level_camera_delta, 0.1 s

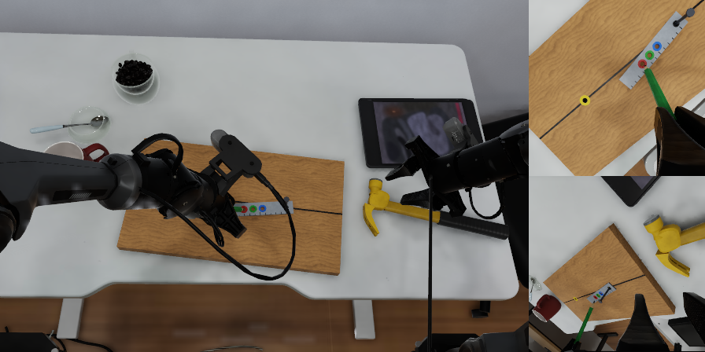R 267 710 315, -49 86 13, 59 44 -68, 44. L -42 701 270, 20 96 20, 70 0 -71, 9. Camera 844, 4 91 42, 100 -4 0

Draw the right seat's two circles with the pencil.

R500500500500500500501 L501510504500500500491
